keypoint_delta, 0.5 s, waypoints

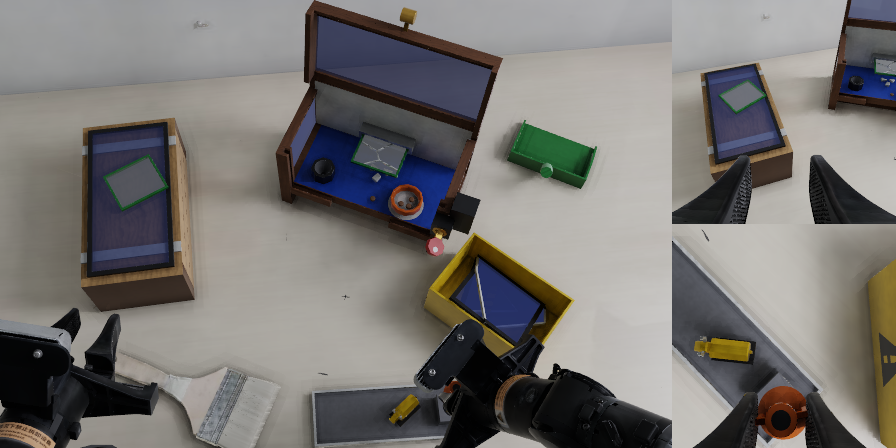R 138 854 215, -30 90 33, 66 -5 75, 26. L -225 669 228, 13 47 88, 99 3 -16, 32. Camera 950, 0 89 45, 100 0 0

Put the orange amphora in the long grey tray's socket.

R511504493491493511489497501 L500500500504500499496500501
